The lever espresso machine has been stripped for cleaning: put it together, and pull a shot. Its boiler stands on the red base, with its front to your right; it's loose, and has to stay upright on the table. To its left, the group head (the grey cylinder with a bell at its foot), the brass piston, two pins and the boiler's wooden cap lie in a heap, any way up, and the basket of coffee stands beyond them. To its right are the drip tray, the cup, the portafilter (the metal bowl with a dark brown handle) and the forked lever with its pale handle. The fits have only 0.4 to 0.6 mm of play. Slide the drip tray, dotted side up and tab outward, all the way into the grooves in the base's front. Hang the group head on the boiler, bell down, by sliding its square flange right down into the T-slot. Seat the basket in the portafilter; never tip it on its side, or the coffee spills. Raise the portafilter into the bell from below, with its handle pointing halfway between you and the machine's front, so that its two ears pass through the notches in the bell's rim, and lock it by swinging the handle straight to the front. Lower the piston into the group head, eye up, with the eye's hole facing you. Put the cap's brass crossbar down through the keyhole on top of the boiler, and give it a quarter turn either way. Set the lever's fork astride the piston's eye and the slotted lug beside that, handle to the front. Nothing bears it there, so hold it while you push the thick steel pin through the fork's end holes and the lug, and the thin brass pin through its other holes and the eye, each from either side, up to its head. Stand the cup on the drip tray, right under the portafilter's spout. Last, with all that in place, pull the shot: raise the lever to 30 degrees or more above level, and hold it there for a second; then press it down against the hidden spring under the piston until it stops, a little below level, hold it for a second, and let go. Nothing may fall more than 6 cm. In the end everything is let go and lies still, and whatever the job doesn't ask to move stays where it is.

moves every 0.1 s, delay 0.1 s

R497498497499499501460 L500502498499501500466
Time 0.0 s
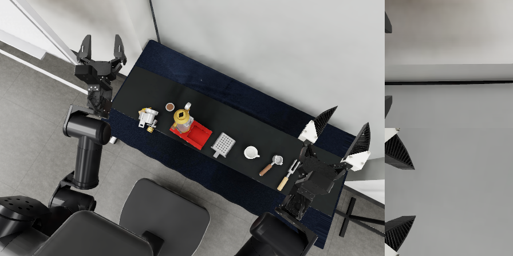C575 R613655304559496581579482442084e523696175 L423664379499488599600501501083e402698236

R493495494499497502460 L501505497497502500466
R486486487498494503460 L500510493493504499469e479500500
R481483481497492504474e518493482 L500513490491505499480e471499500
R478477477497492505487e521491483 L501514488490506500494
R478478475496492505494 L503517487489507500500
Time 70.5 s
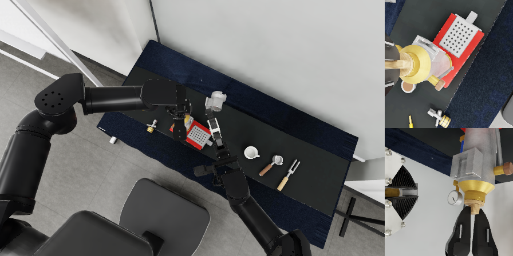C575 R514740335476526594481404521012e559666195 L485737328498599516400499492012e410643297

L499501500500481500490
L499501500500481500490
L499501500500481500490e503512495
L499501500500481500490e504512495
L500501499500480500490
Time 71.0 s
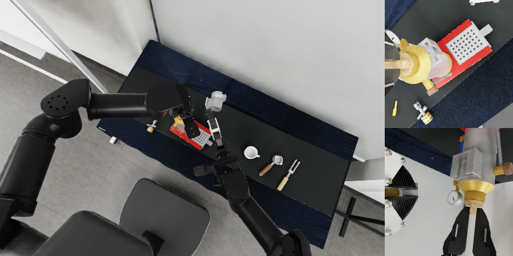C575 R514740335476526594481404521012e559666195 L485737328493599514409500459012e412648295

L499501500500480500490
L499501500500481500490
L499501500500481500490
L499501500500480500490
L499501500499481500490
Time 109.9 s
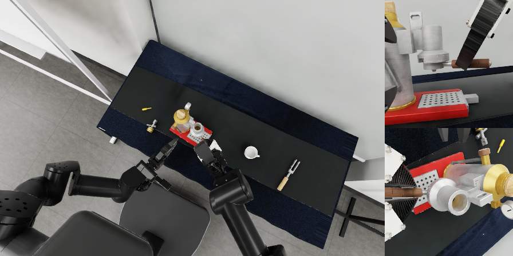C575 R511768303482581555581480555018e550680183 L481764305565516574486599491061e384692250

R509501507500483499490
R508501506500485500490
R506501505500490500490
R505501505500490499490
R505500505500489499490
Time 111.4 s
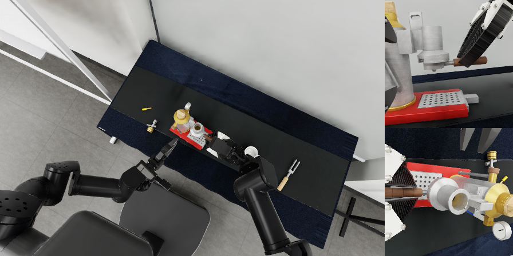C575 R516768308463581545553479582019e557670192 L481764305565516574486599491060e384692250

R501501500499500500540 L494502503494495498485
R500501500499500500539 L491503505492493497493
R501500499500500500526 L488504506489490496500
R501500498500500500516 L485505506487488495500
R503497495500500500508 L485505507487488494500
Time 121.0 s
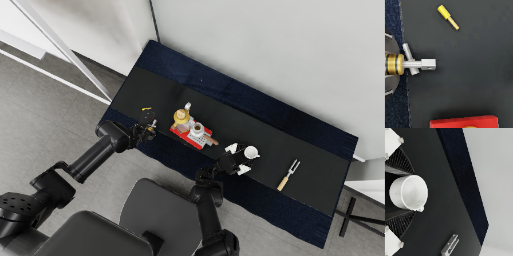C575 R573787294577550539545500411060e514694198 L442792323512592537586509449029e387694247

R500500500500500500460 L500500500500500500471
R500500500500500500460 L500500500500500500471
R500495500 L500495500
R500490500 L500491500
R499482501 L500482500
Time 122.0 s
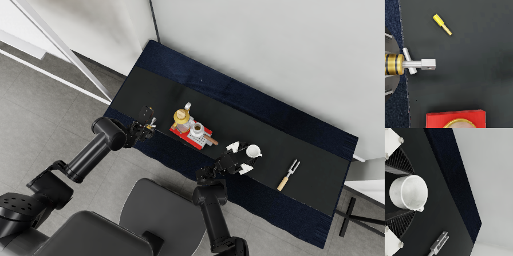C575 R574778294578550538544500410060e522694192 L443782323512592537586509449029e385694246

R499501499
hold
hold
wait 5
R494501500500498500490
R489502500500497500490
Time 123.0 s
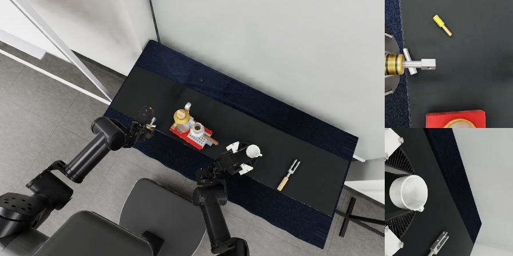C575 R573777294577550539545500411060e523694190 L442782323512592537586509449029e385694246

R476504498500493500490
R466505498501490500490
R461506497501488500490
R461506497500488500490
R462504497500488500490
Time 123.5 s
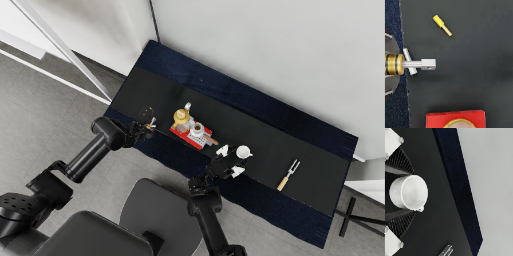C575 R560779294571549550558501418060e523695184 L442782323512592537586509449029e385694246

R475503498500493500490
R475502499500493500490
R469499501501490500490
R460500501501488501490
R474502498500492501490
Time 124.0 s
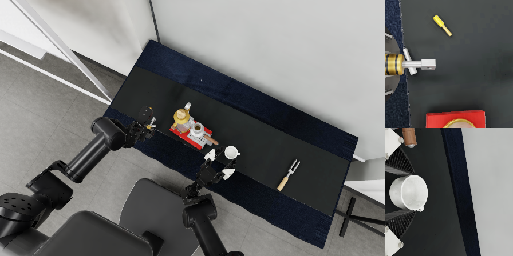C575 R546779294563549561569501428060e524695179 L442782323512592537586509449029e385694246

R474500502500492500490
R469498505500489499490
R461498506500487500490
R475499503500492500490
R477500505500492500490e498501495
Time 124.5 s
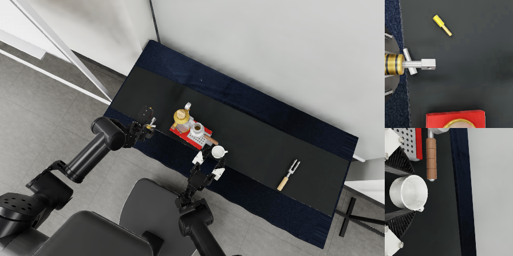C575 R530779294551549571581501441060e526695175 L442782323512592537586509449029e385694246

R470500509500489500490e498501496
R464500510500488501490
R479499506500493500490
R480500510500492500490
R474500517501489500490
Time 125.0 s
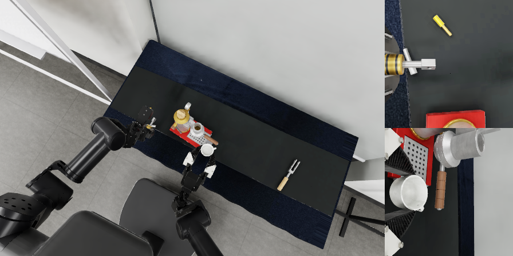C575 R516779298537549579590502456060e526695174 L442782323512592537586509449029e385694246

R471500518501489500490
R474502522500490499490
R476501526500490499490
R486498520501494500490
R496498520501497500490
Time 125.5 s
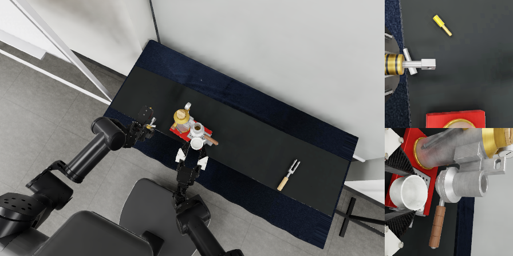C575 R503780306523549584596501473060e526695179 L442782323512592537586509449029e385694246

R499501521
R500499521500498500490
R502499518
R505500515e493501507
R504500513e492502507
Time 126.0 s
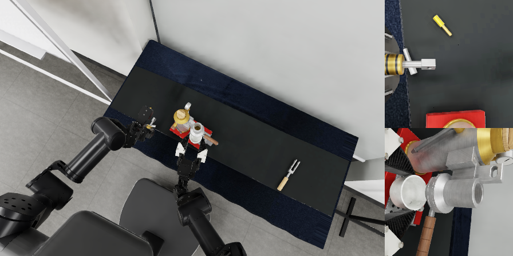C575 R502781314520549585597501477060e524695184 L442782323512592537586509449029e385694246

R503499510
R502501507
R503500508
R502500509
R502500509
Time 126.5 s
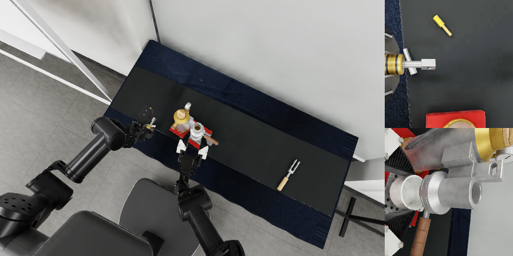C575 R503782318520549585597501477060e522695186 L442782323512592537586509449029e385694246

R501499507
R501500504
R501500502
hold
hold
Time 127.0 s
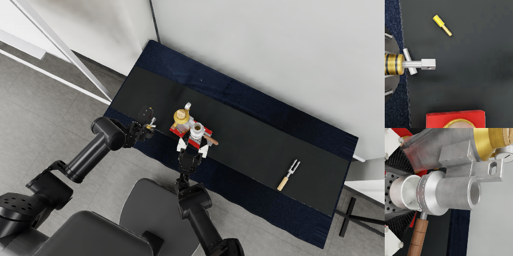C575 R503782319520549585597501477060e521695188 L442782323512592537586509449029e385694246

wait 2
R500500501500501500520 L502495500500501499490
R500500501500501500520 L504491500500502498490
R500500501500500500517 L510481500501505495490
R501500500500500500510 L514474499502507492490
L517468500503509491490
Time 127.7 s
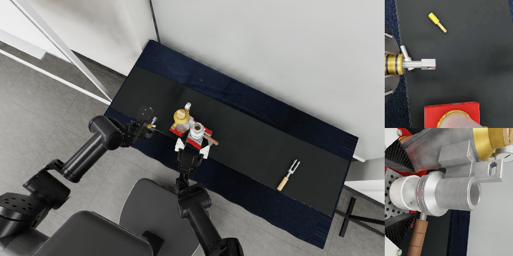C575 R503782320520549585597501476076e521695188 L445776323519591537584505445029e382693246

R501500499 L518467499503509491490
L517469500503508491490
R499498497 L517469499503508491490
R498497495 L517468500503509491490
R497498493 L518468500503509491490
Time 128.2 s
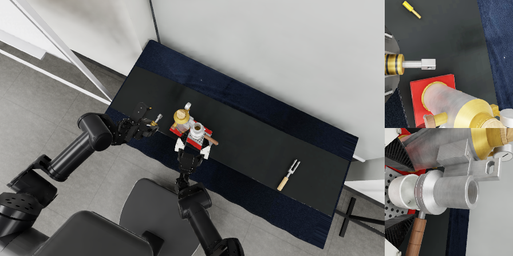C575 R504781320521549585597501476078e521695188 L453761323538585537574495433029e372689247

R495497489 L518468499503509490490
R494495485 L520468498503510489490
R494495486 L516474499503508491490
R494489485500498501500 L518474499503509490490
R494482482501497501500 L523471497503512488490
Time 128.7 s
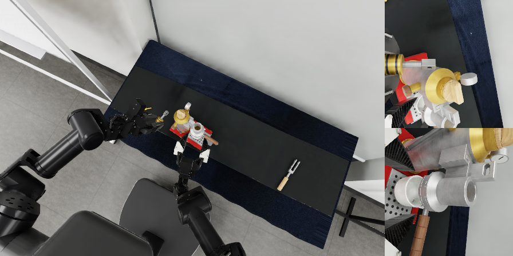C575 R503779315521549585597501476078e524695184 L461747323556576534563488423029e365685250

R495472484501494502500 L524469499505513487490
R495467488501491503500 L525469499505513487490
R499461496503489504500 L521476499504511488490
R502460501503489504500 L518480500503510490490
R504463502503490503500 L516485500503509492490
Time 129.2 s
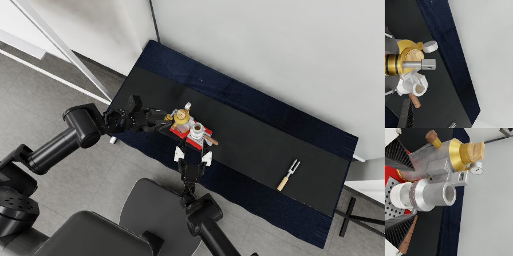C575 R500765309508548588599506487078e539689175 L474732321578558524541482410029e361681253

R504461504503490503500 L516485501503508491490
R504461503503489503500 L517487500503508491490
R505461504503489503500 L517489500503508491490
R506462505503489504500 L518490500503509490490
R505461505504488504500 L519491500503510490490
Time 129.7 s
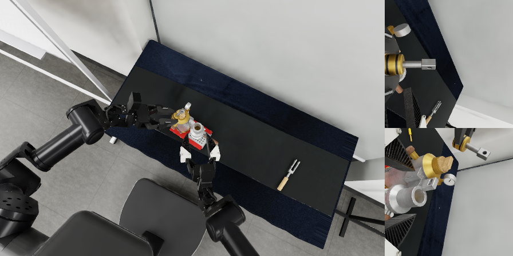C575 R501747310488544589599513507078e553677171 L482725321589544513523482404029e363681255

R507467505503490503500 L516494500502508492490
R507468505503489504500 L518493501503508491490
R505464505504486505500e513482496 L520492500504510489490
R509474505503491503500 L515495500502507492490
R511475505503490503500 L512497502501506494490
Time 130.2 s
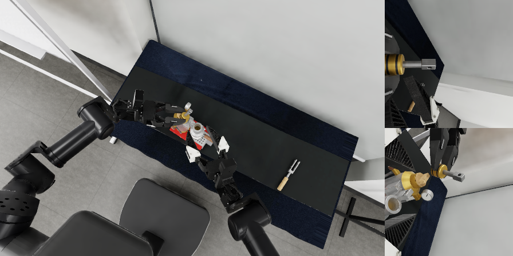C575 R502729312463536586593521531078e562666169 L491720320596526498502485401029e373684259

R503471503503485505500 L513495500502507493490
R512467507505485505500 L512495501502505494490
R512470508505485505500 L508498501502503496490
R509484506502491503500 L504499501
R507485508503491503500 L503499500
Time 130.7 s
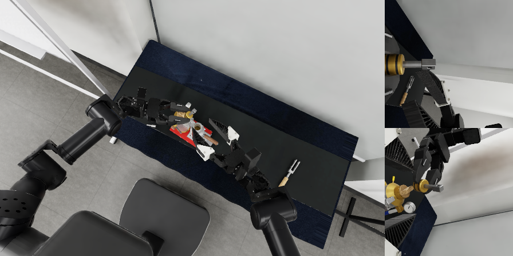C575 R505716313440527575580527554078e565662173 L496719320598518490492488401029e381686262

R502485504503487505500
R507488507503491503500
R507490507503492502500
R502491504503491503500
R504492506502492503500
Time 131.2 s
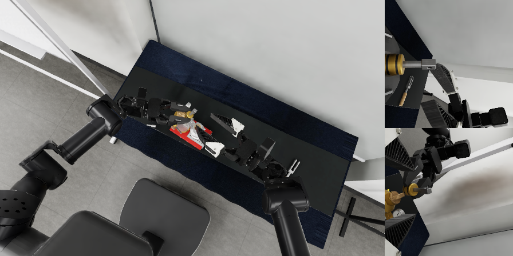C575 R506709315425519564566529569078e564663182 L496719320598517490492489401029e382686262

R503495505501494502500
R502495504501494502500
R501496502502493503500
R501496503502494502500
R501498504501496501500
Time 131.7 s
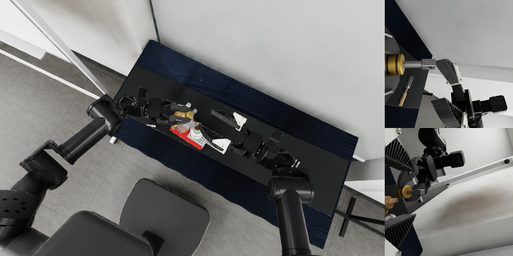C575 R507706316417514554556530577078e562665191 L497718320598517490492489401029e382686262

R501497503501496501500
hold
hold
R498501500
R498501499
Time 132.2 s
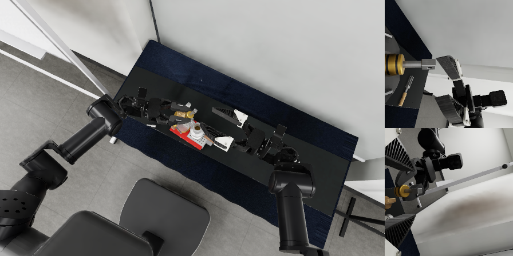C575 R508705317415512551552530580078e560665196 L497718320598517490492489401029e382686262

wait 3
R499500500500500500460
R499500500500500500460
R500500500500500500460
R500501500500500500470
R500500500500500500483
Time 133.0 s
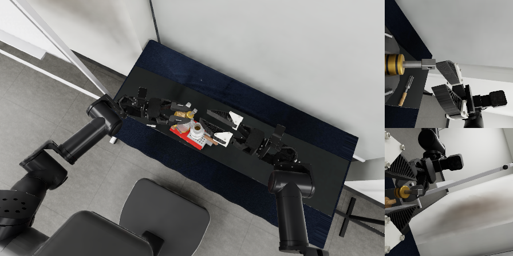C575 R507705316415512551552530580040e560665196 L497718320598517490492489401029e382686262

R500500500500500500491
hold
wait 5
R499500501
R497501502
R491501505
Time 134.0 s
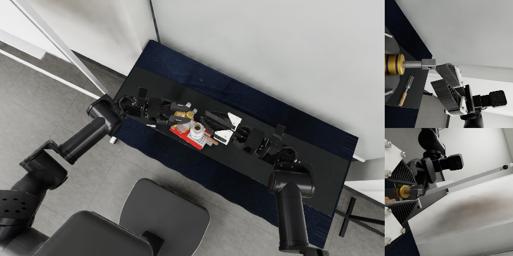C575 R507705317415512551552530580028e560665196 L497718320598517490492489401029e382686262

R487502507499499500500
R488501505
R490500506
R493501505
R492501504
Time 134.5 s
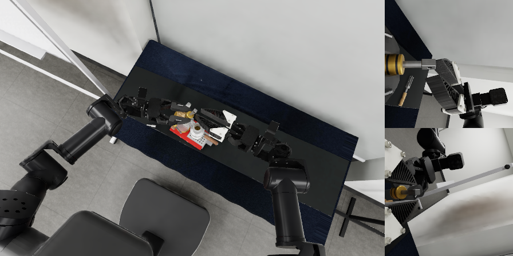C575 R502706319414512550551531580028e558666198 L497718320598517490492489401029e382686262

R493501504
R493501504
R494500504
R494500504
R496500503
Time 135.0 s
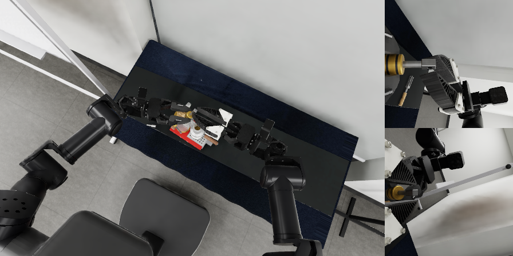C575 R499706321414512550551531580028e557666200 L497718320598517490492489401029e382686262

R498500501
hold
hold
hold
R500500500500500500473
R500500500500500500473
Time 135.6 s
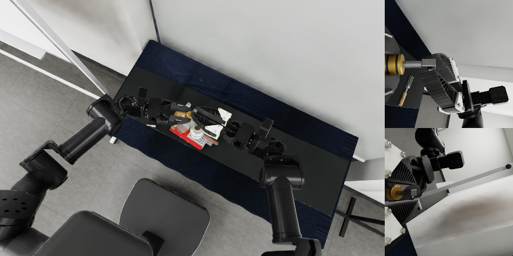C575 R498706321414512550551531580025e557667200 L497718320598517490492489401029e382686262

R500500500500500500480
R500500500500500500489
R500500500500500500489
R500500500500500500489
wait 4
L500500500500500500515
L500500500500500500515
L500500500500500500513
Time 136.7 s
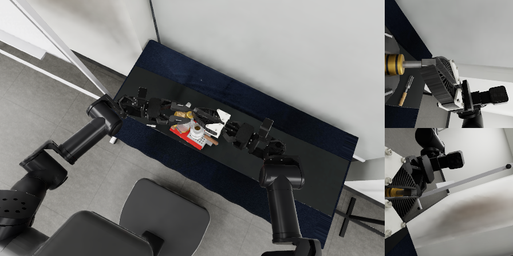C575 R498706321414512550551531580013e557667200 L497718320598517490492489401030e382686262

L499501500500500500507
hold
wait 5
L499500500
L497499500
L491498501
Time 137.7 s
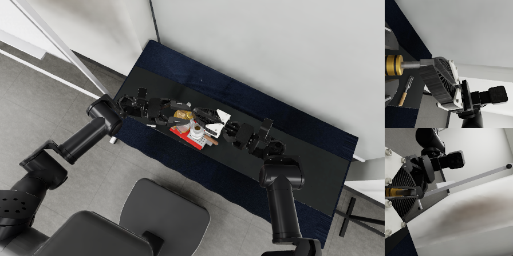C575 R498707321414513550551531580012e557667200 L496718320598517490492489401043e381686262

L487497502
R501501499 L480498503
R501502499501499499490 L476498502499500501500
R503507497501499495490 L473506500499499503500
R504511495501499492490 L473512496498498505500
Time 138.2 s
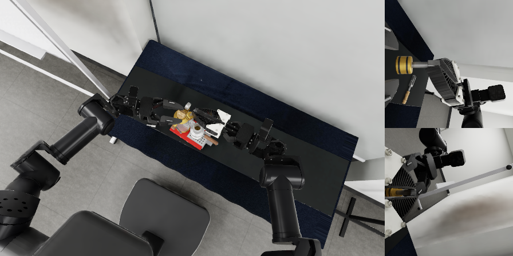C575 R499707321414513550551529581012e557666200 L487718321598518490492488401043e375684261

R506513493502499489490 L475523491497497508500
R507516492502499488490 L478528489498497509500
R505514492502499489490 L484524489498498508500
R505514492501499490490 L485526489497498508500
R506514492502499489490 L485529488498498509500
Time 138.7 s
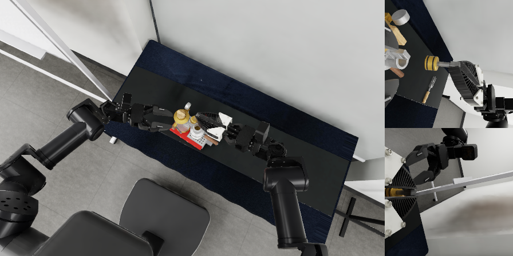C575 R501713319417525549554518582012e560664197 L477728317595529493498484401043e367682257

R507515492502499488490 L484534486497497510500
R504510494501499492490 L490522490498498506500
R502511496501499494490 L489521490498498506500
R503515496501500493490 L486526490498497509500
R503516495501500493490 L485530487497498510500
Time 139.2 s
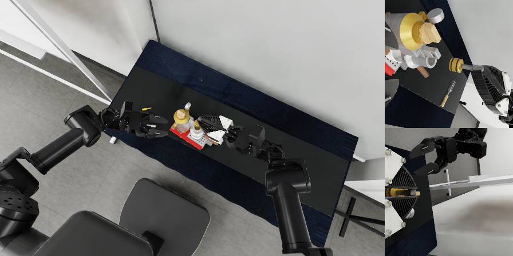C575 R503719316421537549555506583012e562662194 L470742312590543497506480402043e362681254

R501511495500499495490 L491519490498499506500
R499512497500499496490 L493516493499499504500
R500513499500500497490 L492516494499499505500
R499512499500500498490 L492516493498499505500
R498511499500500498490 L494512494499499504500
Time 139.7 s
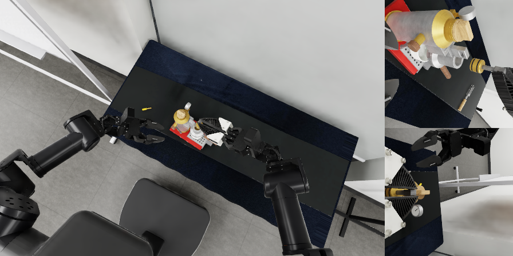C575 R504724316424542550555501584012e563662194 L466752308585552498511478403043e360681252

R498509498 L496508496
R498508499 L496507496500499502500
R497509500 L496507497499499502500
R497511500 L497507497
R497510500 L497505498500500502500
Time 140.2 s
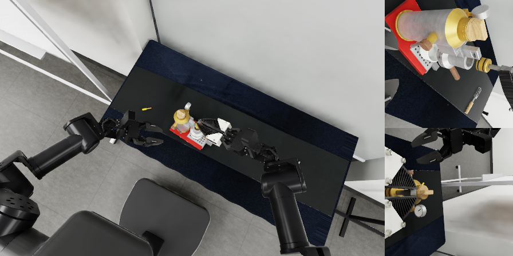C575 R503728316425543550555499584012e562663194 L464756306583555498513477404043e359680251

R497510500 L499503498
R497508500
R498506499
R500504499
R500503499
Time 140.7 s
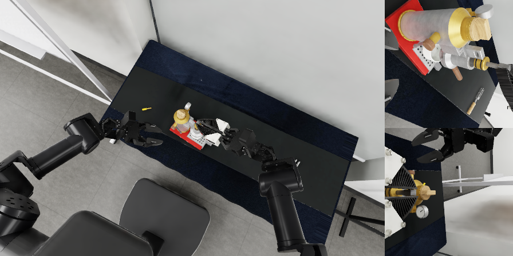C575 R502730316425543550555500584012e560664196 L463756306583556499514477404043e359680251

R499503499
R499502499
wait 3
R500502500
R500503499
R500504499501499500490
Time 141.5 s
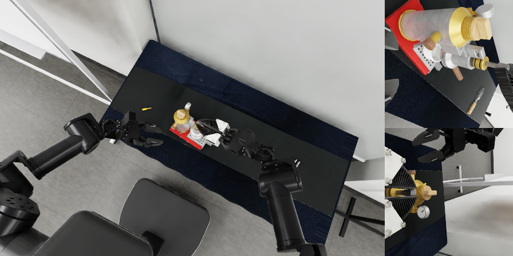C575 R502731316425543550555500584012e560665196 L463757306582557499514477404043e359680251

R500505500
R501505500
R500504500
R500503500
R499503500
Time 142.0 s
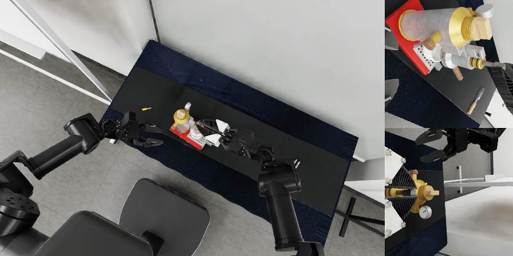C575 R502733316424542550554499584012e559666197 L463757306582557499514477404043e359680251

R500504499
R500506499
R500509500
R500500500
R500500500
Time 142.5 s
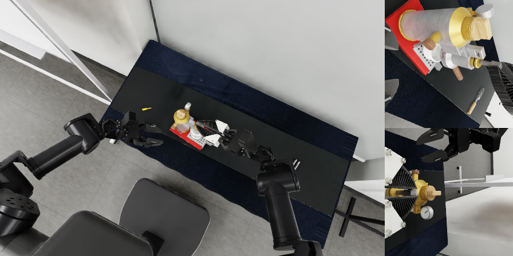C575 R502735316424543550554499584012e558666197 L463757306582557499514477404043e359680251

hold
hold
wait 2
R500500500
R501501499
R501504499500500501490
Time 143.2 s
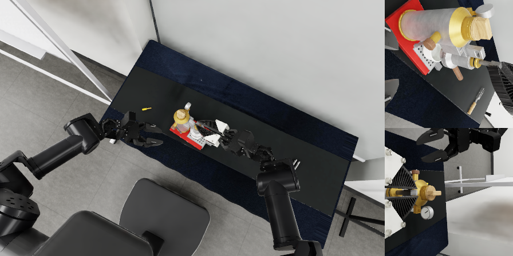C575 R502735316424543549554499584012e558666197 L463757306582557499514477404043e359680251

R501507500
R501507500
R500506500
R500507500
R500507500
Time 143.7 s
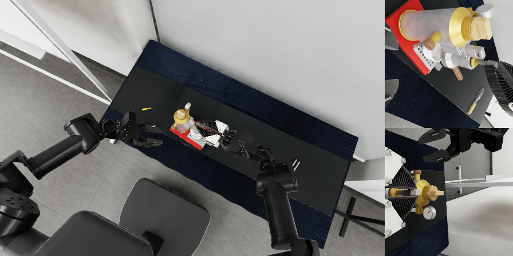C575 R502737316424542549554499584012e557668198 L463757306582557499514477404043e359680251

R500507500
R500507500
R500506500
R500506500
R500507500
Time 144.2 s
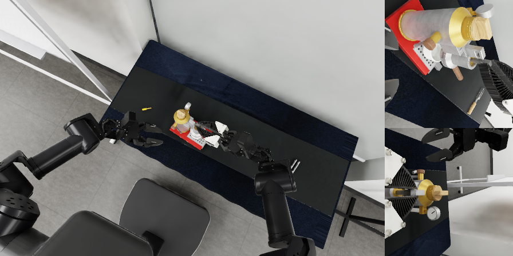C575 R502740316424542549554499584012e555669200 L463757306582557499514477404043e359680251

R500506500
R500505500
R500505500
R500504499
R500503500
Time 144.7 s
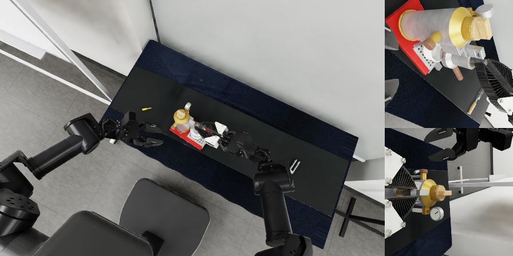C575 R502743316424542549554499584012e554670201 L463757306582557499514477404043e359680251

hold
hold
hold
hold
R500501500500501500522 L499501501499498500483
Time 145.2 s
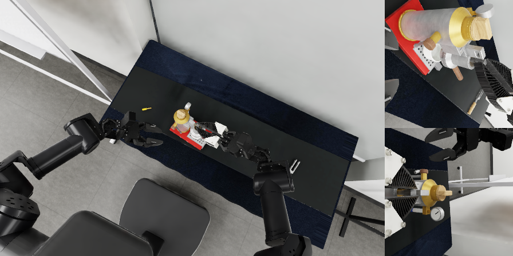C575 R502743316424542549554499584012e553671201 L463757306582557499514477404043e359680251

R500501499500501500522 L499501502498497500483
R501501498500500500519 L499502502497493501486
R503500499500500500510 L500502504496490501494
R503499500 L500503503494487501500
R502497499 L499503505494484501500
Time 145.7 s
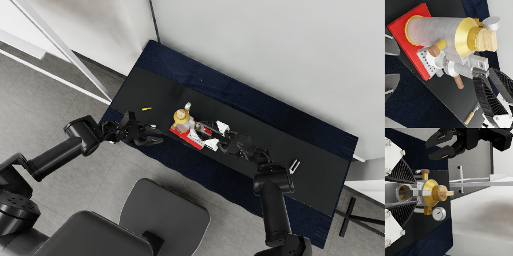C575 R502744316424542550555500584032e554671200 L462758307581558505526473407027e359681248

R506494496 L498503505493483501500
R511492494 L498504504493483501500
R517491490 L498504506493482502500
R520490488 L498504505493482502500
R525493485499503500500 L498504505493483501500
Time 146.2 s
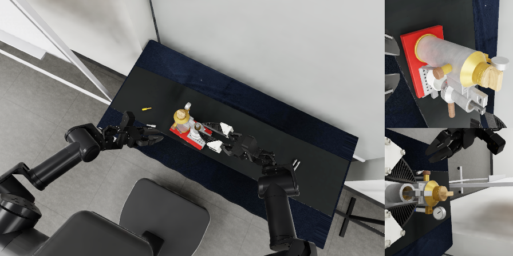C575 R506741314424542549554500584033e556669198 L461761310575563521551465421027e359684242

R528496483497506500500 L498504505493483501500
R531504480495509499500 L498504506493482501500
R531507480494511499500 L498503506493483501500
R519506485496508500500 L499502504495489500500
R519507485495509500500 L499502504496490500500
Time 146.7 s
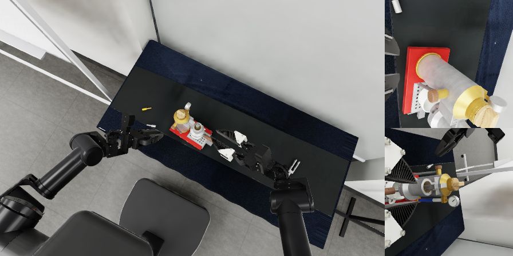C575 R521741306431546556565504576033e563664185 L459764313564569535574459447027e366689233

R524510484494512499500 L498503505495487501500
R524510484494510499500 L500502503495489501500
R522511483494510500500e503494477 L499502504496489501500
R525511484494512500500e503494476 L498503506495486501500
R523510484495511499500 L500502503495488500500
